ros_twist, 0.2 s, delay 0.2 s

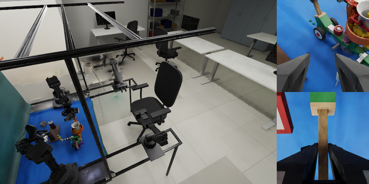R -122 -79 118, -2 -27 -96, 100 -5 -1, 11. L 54 136 231, -63 -63 -45, -71 70 0, 31. Camera -346 1033 1182, -32 -70 -63, -91 42 0

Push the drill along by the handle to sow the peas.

right_twist: {linear: {x: 0.000, y: 0.033, z: 0.000}, angular: {x: 0.00, y: 0.00, z: 0.00}}
right_gripper: {position: 0.000}
left_twist: {linear: {x: 0.000, y: 0.000, z: 0.000}, angular: {x: 0.00, y: 0.00, z: 0.00}}
left_gripper: {position: 0.032}
